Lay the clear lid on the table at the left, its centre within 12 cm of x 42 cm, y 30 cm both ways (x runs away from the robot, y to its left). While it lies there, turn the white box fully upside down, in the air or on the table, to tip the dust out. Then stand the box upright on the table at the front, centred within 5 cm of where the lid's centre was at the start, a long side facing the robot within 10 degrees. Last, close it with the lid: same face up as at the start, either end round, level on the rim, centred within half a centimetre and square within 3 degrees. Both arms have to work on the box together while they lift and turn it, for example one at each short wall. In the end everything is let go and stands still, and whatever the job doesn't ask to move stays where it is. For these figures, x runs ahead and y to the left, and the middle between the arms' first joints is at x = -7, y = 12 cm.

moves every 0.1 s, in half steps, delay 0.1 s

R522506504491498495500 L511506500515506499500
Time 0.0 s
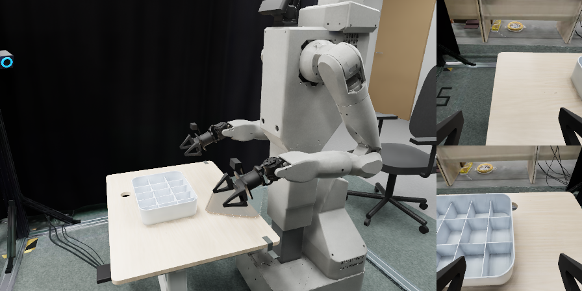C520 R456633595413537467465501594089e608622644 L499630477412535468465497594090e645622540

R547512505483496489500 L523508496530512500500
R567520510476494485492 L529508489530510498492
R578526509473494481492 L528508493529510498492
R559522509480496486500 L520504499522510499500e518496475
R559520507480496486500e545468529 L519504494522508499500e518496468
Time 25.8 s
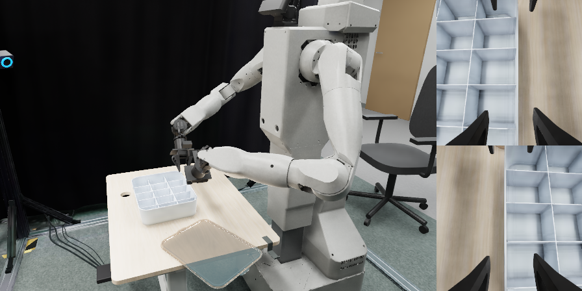C520 R461649570517576437408490463041e512587693 L471648543469575559592508538042e584605459

L493500512496502501500
L495502507
L499500504
hold
hold
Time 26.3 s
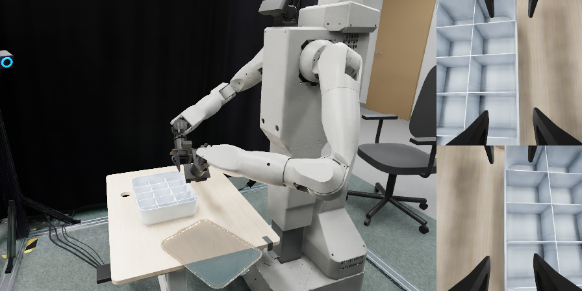C520 R461649570517576437408490463041e512587693 L470648546469576557592510537042e582606461

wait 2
R504524501 L503524499
R506544502 L504544499
R504538499 L506540500
R510536497 L509538505
R503532497 L502532505
R499530497 L499530504
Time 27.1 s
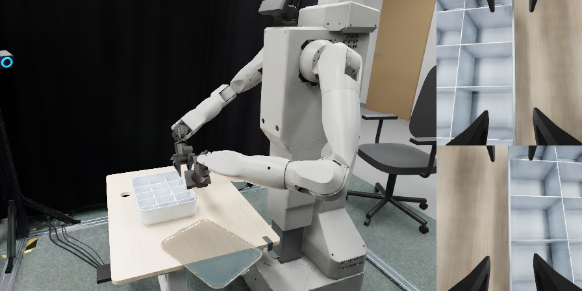C520 R461656571517576437408491463041e513589692 L470656545470576557593509537042e583607462

R500526500 L501524504
R503518499 L502518505
R503514499 L503514503
R501514496 L501516503
R501518498 L501518503
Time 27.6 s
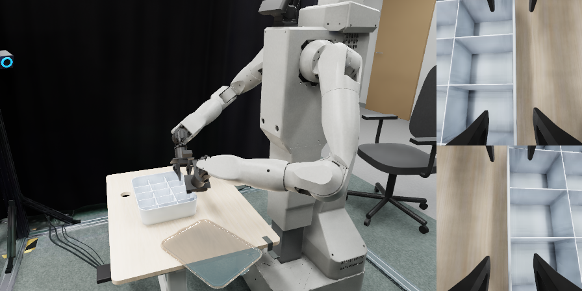C520 R461660571517576437407490463041e513591691 L470660545469576557592510537042e583608463

R503518499 L502518505
R503516499 L502514505
R501510498499500502460 L502510505502502501460
R501504498499500502460 L501506503502502501460
R503502499500500500474 L501502503500500500473
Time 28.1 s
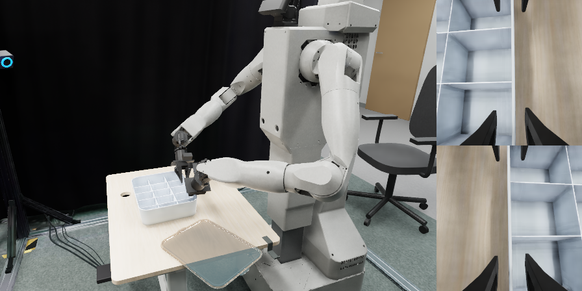C520 R461663571517576437407490464015e514592690 L470663545470576557593510536016e583609464

R503502499500500500495 L501500503500500500494
hold
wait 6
R496480492496500511498 L493482495496500511497
R490460486492500521498 L489462490492500521497
R486436480487500529498 L485436484489500530497
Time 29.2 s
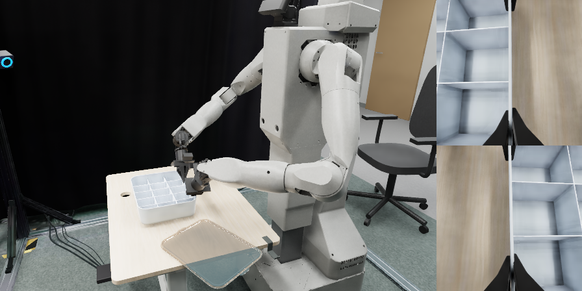C520 R460663570513576436408485464003e514591691 L470663545467576555592514536003e584608463

R481422476485498535498 L480420480489502534497
R477414475484498537498 L475412476488502538497
R479414475482498536498 L477414477488502538497
R488446485488498521498 L486444486492502523497
R496474494495498507498 L496474494499502508497
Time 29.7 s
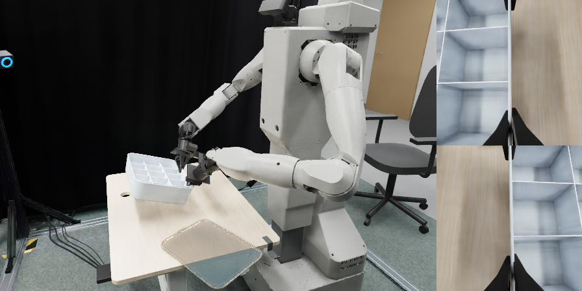C520 R457647566492570429416457467003e516587696 L466647540446570547584543533003e589605457

R499490497 L498490499
R499490497 L498492499
R499490497 L496490499
R499490497 L496488499
R499490497 L496490499
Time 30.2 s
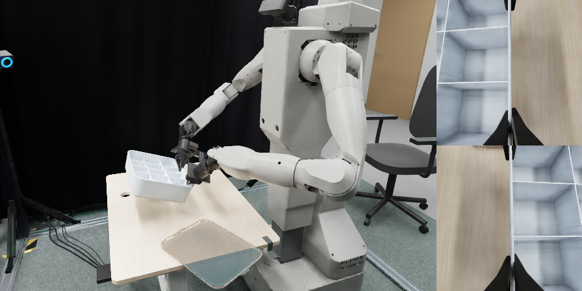C520 R457646565492569428417456467003e516587697 L466647540445569547584544533003e589604457

R499492497 L496490501
R499492496 L497492501
R501494496 L497494501
R501498498
hold
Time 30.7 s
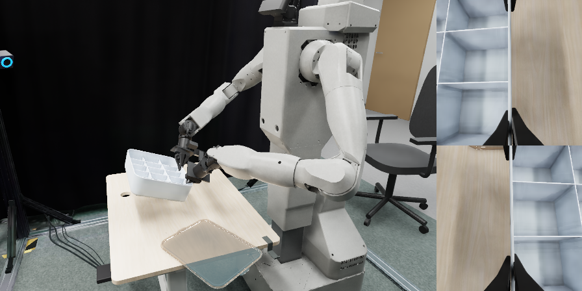C520 R456645565491569428417455467003e516586697 L466645540445569548584544533003e589604456

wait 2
R495472492493500514498 L493472491493500514497
R487442483487500529498 L485442482487500529497
R485422477484500537498 L482422479486500538497
R487422478484500537498 L484424479486500538497
R488426481484500537498 L486428480486500538497
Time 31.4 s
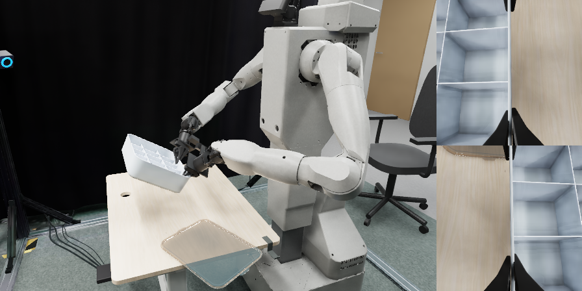C520 R453634562479559422428437472003e516584699 L463634536432560542573563528003e591601453

R489424479484502537498 L490428479484502537497
R490424479486502538498 L490428479484502537497
R490424479486500538498 L490426479484500537497
R492424482486500538498 L492426482486500538497e516492491
R492424482486500538498e509508499 L492426482486500538497e515494493
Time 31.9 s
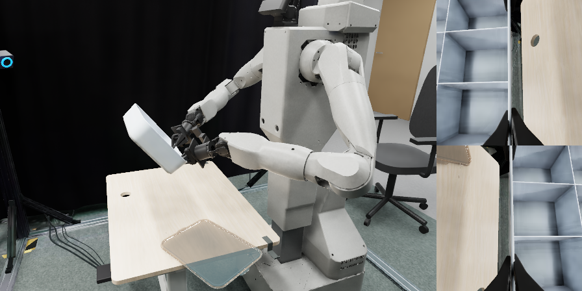C520 R450615557462538416453414482003e517583701 L459614531416539536548586518003e594597448

R495426483486500538498e510512497 L495428485486500538497
R495428483484502537498 L497434484484500537497
R498428482484502537498 L499434485484500537497
R500426483484500537498 L497428484484500537497
R499422485484500539498 L497424484484500537497
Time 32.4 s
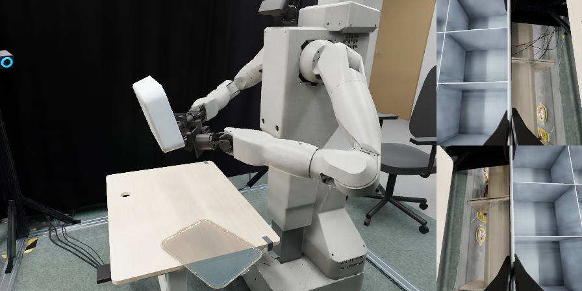C520 R448596553453513413484401494003e518584700 L457595528407513533516598506003e597594445

R499420485486502539498 L499422485484500539497
R502420484486502539498 L501424485486500539497
R503420486486502539498 L503424486486500539497e503496497
R505422487484502539498 L503426486484498537497
R504424489486500539498e495520479 L506428489486498538497
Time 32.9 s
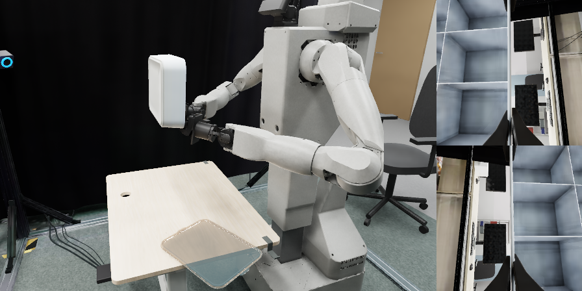C520 R448575550453485413519402507003e516586698 L457575524407485534482598493003e597591443

R506424489486500538498 L506430489486498538497
R510426489484502537498 L508428490484500537497
R510424491484502539498 L510430491484500537497
R510422491484502539498 L510428491484498539497
R511422493486502539498 L512428491486498539497
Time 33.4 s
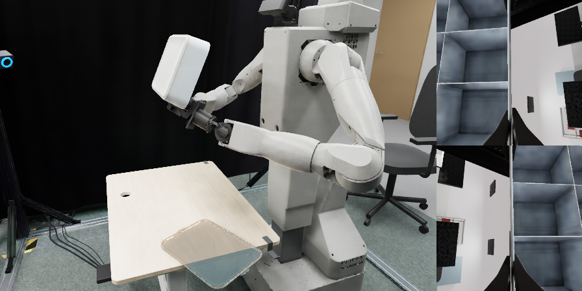C520 R451556548462459417550415519003e514589693 L460556522417459538450585482003e595589441

R513422494484502539498 L511428493486498538497
R513424494484502539498 L513430494486498538497e484502503
R513422494484502539498 L513428494486498538497e482502504
R514422497486502539498 L512430496486498538497
R516424497484502537498 L514430497486498538497
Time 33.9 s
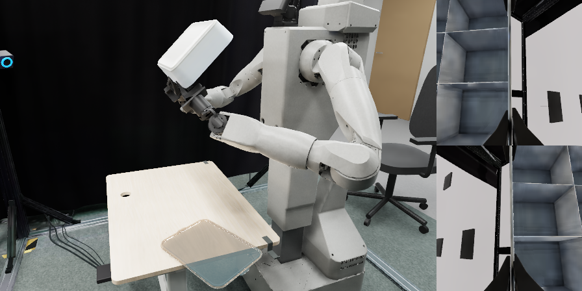C520 R455537547480439423575440528003e508590686 L464536521435439545425560472003e591588441

R518422498484502539498e476510461 L516428497486498538497
R518422498484502539498e473508458 L516428497486498538497
R518426498484500539498 L515430499486498538497
R519424501484502539498 L515430499486498538497
R521422501484502539498 L515428499486500538497
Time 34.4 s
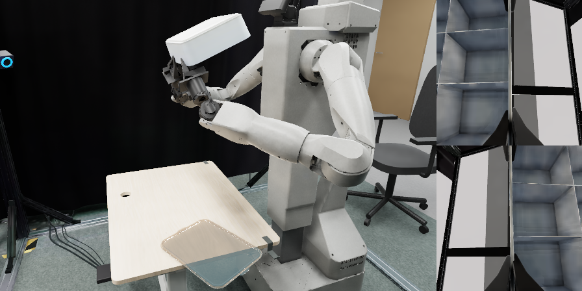C520 R460518547503427432590473534003e501591677 L469518521458427553410527467003e583585440

R521422501484502539498 L517426500486500538497e456494509
R519422501484500539498 L515428499488498538497e453496511
R519424501484500539498 L515430499488498538497
R509454499490502522498 L504458499494498521497
R503480499495502507498 L498484499500498506497
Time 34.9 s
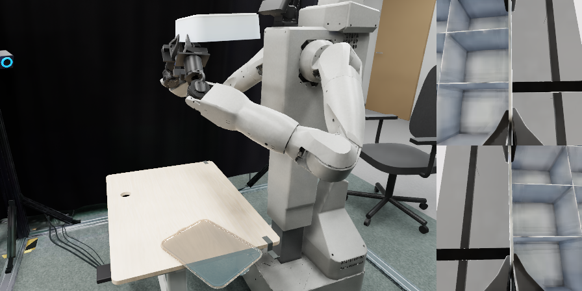C520 R465500547528424441593508535003e492587669 L475500521484424563406492466003e574582441

L494504500
R496508499e506510496 L492512499
R496506499e506510496 L492510499
R496506499 L492510499
L494506498
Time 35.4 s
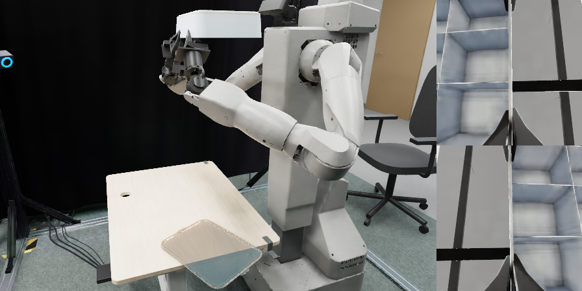C520 R466498547530424442593510535003e491587667 L476498521485424563406490466003e572581441

L496504499
L496504499
L496502501
L497502501
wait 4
Re511524483
Re521544465
Re528556453
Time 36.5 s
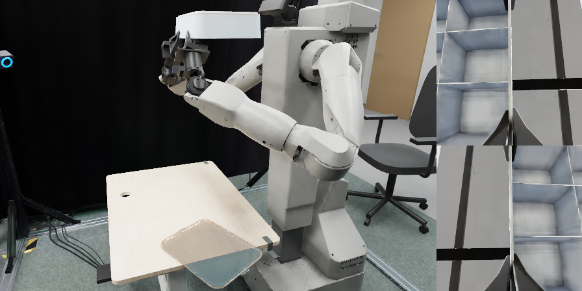C520 R466499547529424442593510534003e492590665 L475498521485423562407490466003e572581441

Re529556449
Re531556443
Re536558437
Re538560431
Re541556430
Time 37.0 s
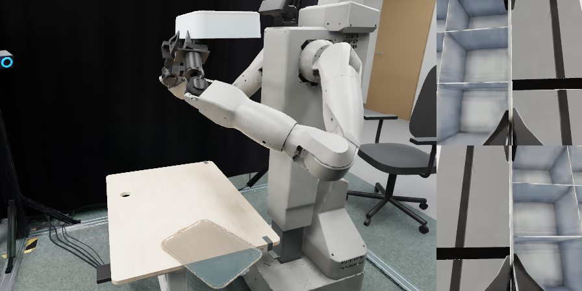C520 R465499547529424442593509535003e498600655 L475498521485423562407491466003e572581441

R499504502
R499504502
R499504504
R499504504
R499504504
R499504504
R499504504
R499504504
R487532500507502486498 L488530498504500484497
R477560498514502469498 L479558494509500469497
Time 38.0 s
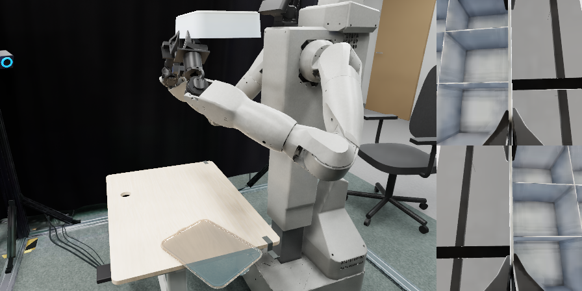C520 R465499547528423443594508534003e502606649 L475498521484423562406492466003e573582441

R475580499516500461498 L474580497513500460497
R477586500518500462498 L475586499513500460497
R480580501518500464498 L482580498512502462497
R484576503517500466498 L485576499512502462497
R486576503515500465498 L489576502509502463497
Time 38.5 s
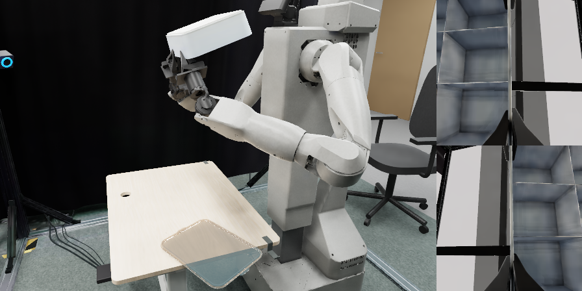C520 R459516545502426433590473533003e514612656 L468515519459425552410527467003e583586441

R488578504517500466498 L490574503511502464497
R491578507517500466498 L492576504511502464497e542520507
R493576508517498466498 L495574507511502464497e540520508
R497576509517498466498 L499574508513502464497
R500574511517498466498 L501574509513502464497
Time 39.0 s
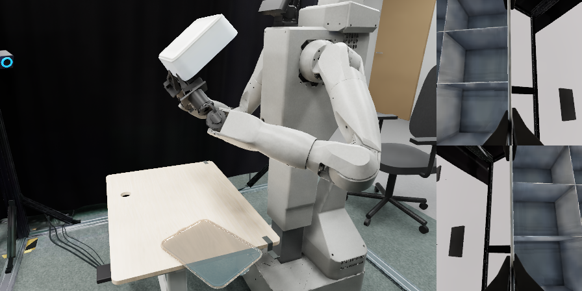C520 R455534544479438425575440528003e526616663 L464534518435438543424559472003e592589442

R505572515514500467498 L507572511511504464497
R508572514514500467498 L509570512511504464497
R510572514514498467498 L512568513512502466497
R511570517514498467498 L514568514512502466497
R517568519514498467498 L520568516512502466497
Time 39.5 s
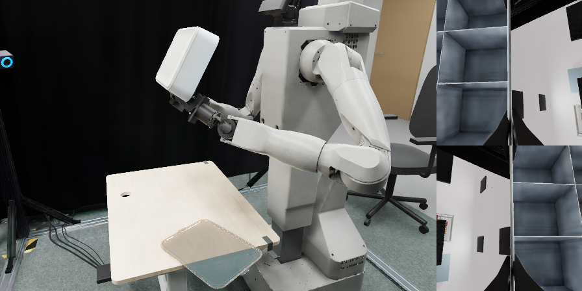C520 R455553545461458418550416519003e537617670 L463552519417458537449584481003e600591442

R520568520514498469498 L522566516512502466497
R524566522514498469498 L527564519514504467497e534508506
R526566522514498469498 L527564519514504467497e533508508
R529562526513498471498 L532564522514504469497
R531560526511498470498 L534560523514502469497
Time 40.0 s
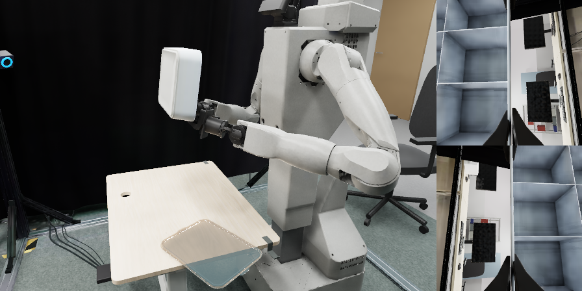C520 R459572548451484414519402507003e546616677 L467572522407484533481598492003e608592443

R520530520506498483498 L524530517509502482497
R522528521506498485498 L525528518508502484497
R527540525509498480498 L531542520511502476497
R524530522506498485498 L525530518508504484497
R526534522506500483498 L529538519509504482497
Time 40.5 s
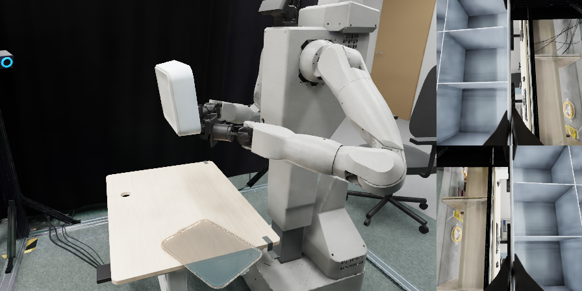C520 R464585551450504414495400498003e553615682 L473585525406504533504600501003e612592443

R530542524508498477498 L533542521511502476497
R526528522506498485498 L530528517509502482497
R528528523506498485498 L533532521509502482497
R533538527508498479498 L539540523510502478497
R528528523506498485498 L531528520508502484497
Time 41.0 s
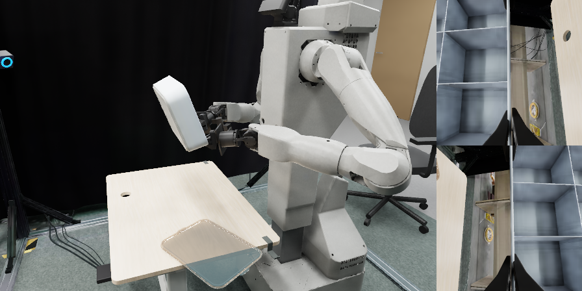C520 R472598554453522415473404490003e559612687 L480597528409522534526596509003e617592444

R530530524506500485498 L533530521509502482497e522508510
R535536528508500479498 L540538523511502476497e524510511
R531530526506498483498 L534530523511500483497
R531530526506498485498 L536534524511500483497
R535536528507500481498 L540536525512500479497
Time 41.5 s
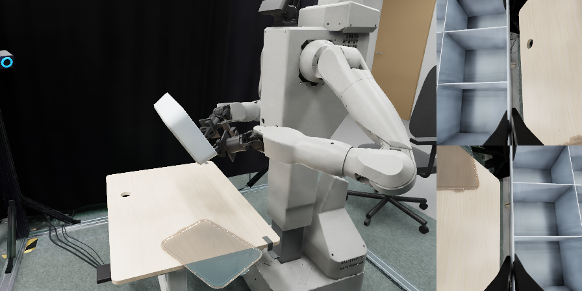C520 R481610559459538417453413483003e565609692 L489610533415539536546587516003e621593446

R532528524506500483498 L537528522511500483497
R533528525504500484498 L537530522511500483497
R537536528505498481498 L542534526509500480497
R533532527504500482498e531486515 L540532525509500480497
R535530528506500483498 L540532525511500483497
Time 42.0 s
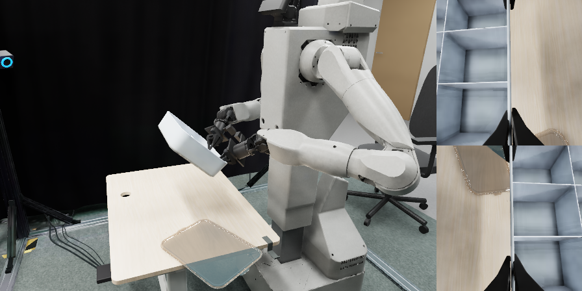C520 R491621564470553421435427477003e569606696 L500621538425553540564573522003e625594447

R538534529506498483498 L542534526511500481497
R535534528504500482498 L538532525511500481497
R535536526504500482498 L540534525511500481497
R537538528506500483498 L544538527511500481497
R537536528504500482498 L540534523511500481497
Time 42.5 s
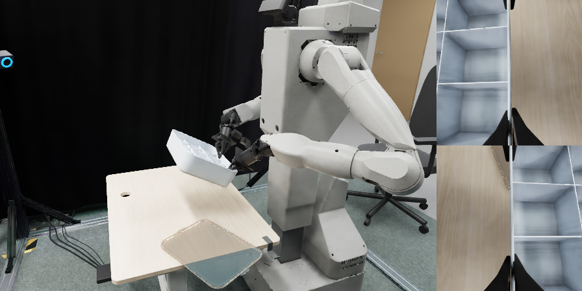C520 R503633569482564425422445471003e574602700 L511633543438565545578556528003e629595449

R539536527505500481498 L542534526509500480497
R538538529505500481498 L544538527509498480497
R537538528504500482498 L542538526511498481497
R539540527504500482498 L542538526511498481497
R539540527505500481498 L544540527510498478497
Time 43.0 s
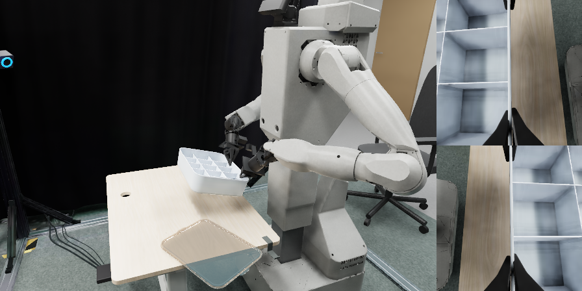C520 R515644575497572431412465467003e578599702 L524645549453572550588535532003e633596452

R537538526505500481498 L544540527510498478497
R537538526504500482498 L544538527509498480497
R535536526504500484498 L539534523509498482497
R530532524503502486498 L535530521508498484497e520512522
R521524518502502490498 L524524517507498488497e517512519
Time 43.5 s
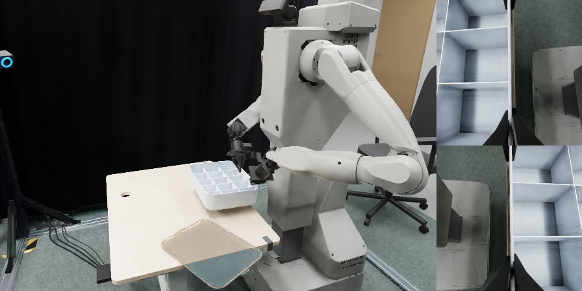C520 R527655580513576436407487466003e581597704 L536656554468577556593514534003e636598455

R512520515 L518518515506498496497
R505516510 L512514509
R504512508495500507498 L506510507
R500508506495500507498e518492504 L504506506
R500506506495500507498e516492504 L504504506
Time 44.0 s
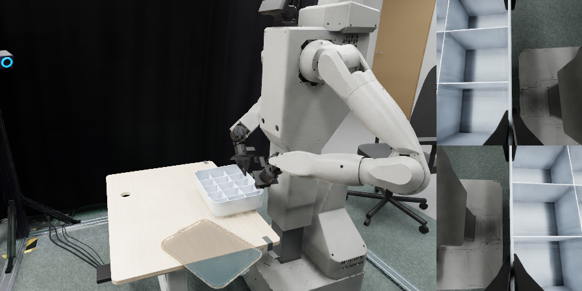C520 R533661583517577438406493466003e584596705 L542661557473577558594507534003e640599457

R498502506496500505498 L501500504
R496504505496500505498 L501502504
R495508507496500505498 L501506504
R496510505496500505498 L502510505
R496508505 L501506504
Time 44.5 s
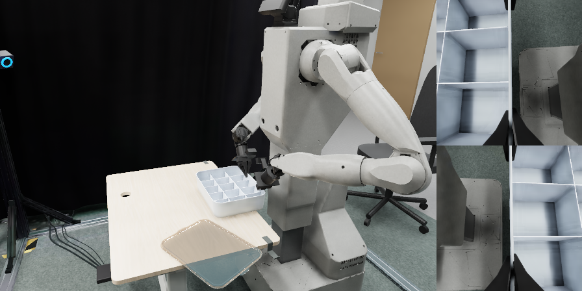C520 R534662584516577438407491465003e584594706 L543663557471577557594509534003e641599458

R494504504 L501502504
R494502504 L501500504
R494502504 L501500504
R494500504
R494500504
R494500504 L501500504
R494502504 L501500504
R494502504497500503532 L501500504500498500531
R494502504497500503532 L501500504500500500531
R490500505497502503523 L499500502500500500524
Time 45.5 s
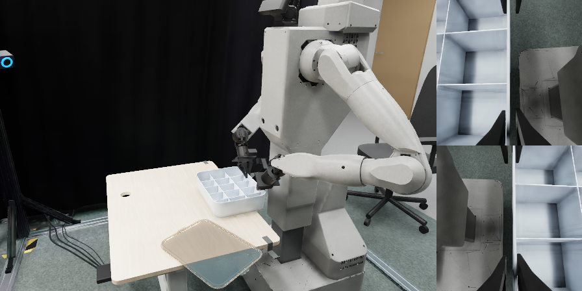C520 R536663583517576437407491465020e584594706 L544663559471576558594509534019e641599458

R485502507 L492500493499498502505
R490502505 L496500494
R495502502 L496502494
L498502495
R492478521 L506476479509500503500
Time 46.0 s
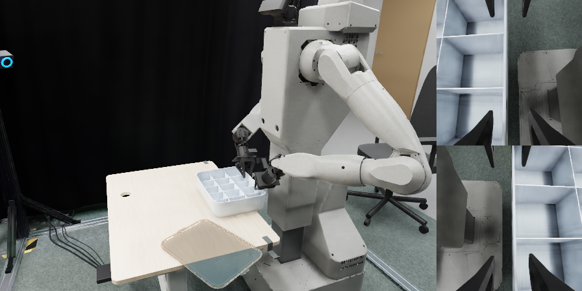C520 R535663583516575436407490466033e587594706 L544663559471576559594509534033e642598458

R488456538 L514450461519500507500
R492446544 L519448441521498506500
R499450542 L523458438521496501500
R488460532503498499496e468454540 L511468436521490495500
R476466525505500498500e459468530 L501476432523486489500
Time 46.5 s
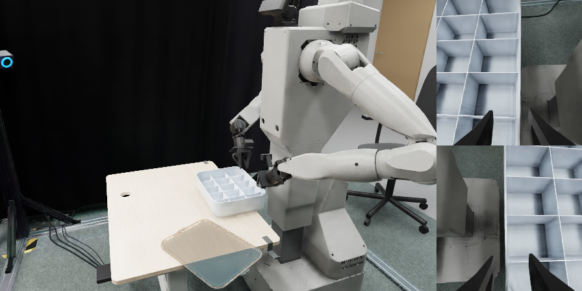C520 R531653592514576436406490467032e585586712 L544652548466563570592506539033e646585448

R470476517 L497488445518488492500
R453474513504502501493 L495494443516488491500
R448474509504502495493 L490488439521486489500
R451478506 L493492449516488491500
R438480507504502501492 L494498440515488493500
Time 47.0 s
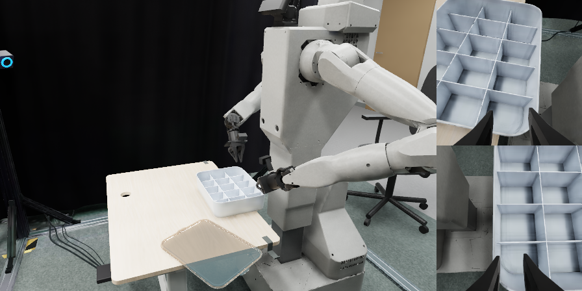C520 R523647596516577438406494467022e578583715 L541647534461551576586491550033e648573441

R438480507507504498492e445506499 L493494438523484489500
R449484505505502498500e453504500 L498500448516488491500
R440480506504502499494 L496502441514488490500
R435478508506502496494 L495496438523486489500e507478492
R447482504 L495500449516488491500e508486496
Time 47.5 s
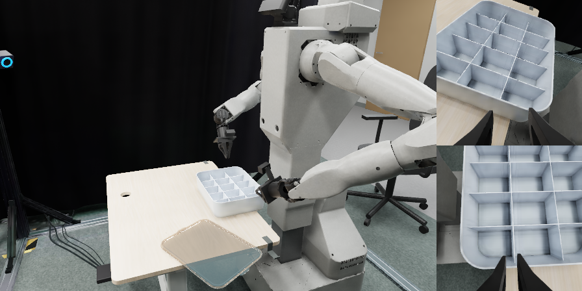C520 R510643598517579442405498469009e567585715 L539645520455540580578475557033e648566437

R437480503504504501493 L500508449516486491500
R434478506507504498493 L500500447526486488500
R451484506505502498500 L499504451516488491500
R468486501 L493506442514486492504
R491494501 L492496440525484490504
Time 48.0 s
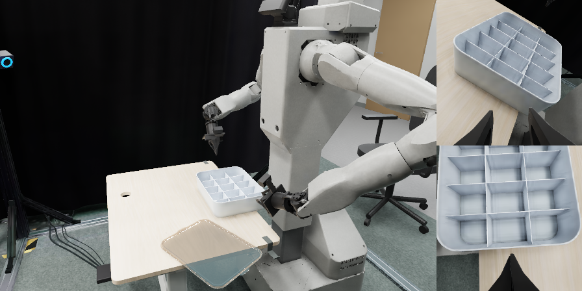C520 R496639599517581444404499471000e557587713 L537645507448531580568458560034e649563436

R504502499 L496504452516488491500
L498508448514488490500
L495500443525484490500
L494506451515486493500
L496508452514488492500
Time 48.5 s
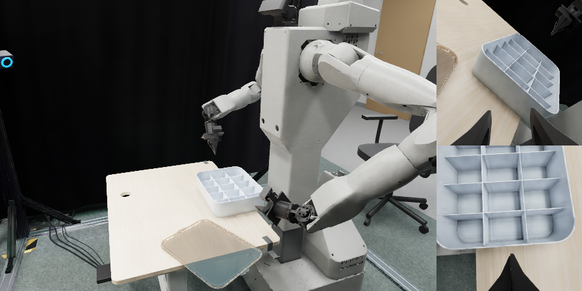C520 R496639599516581444404499471000e557587713 L535645492440520577556442559037e649561436

L497500445525484490500
L491506424529478485500
L494512423529480485500
L496508430528480487500e512522515
L492508429528478487500
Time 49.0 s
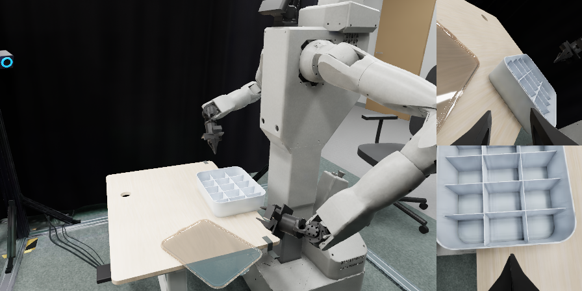C520 R496639599517581444404500471000e557587713 L533645476430510570541425552037e650563437

L496508430530480488505
L498512431531480486505
L492510429528478487500
L490508428528480487500
L489516430530480488500
